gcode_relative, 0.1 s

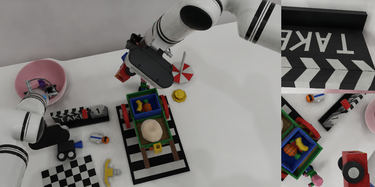R 524 -30 203, 40 22 -89, 61 66 44, 30. L 577 244 55, 68 3 -73, -4 100 0, 14. Camera 111 68 804, 45 -11 -89, -25 -97 0

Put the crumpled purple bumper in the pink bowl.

T1 G91 G1 X0.0 Y0.0 Z0.0 A0.0 B0.0 C0.0 S0.0
T2 G91 G1 X-0.5 Y0.3 Z-0.6 A0.0 B0.1 C0.1 S0.0
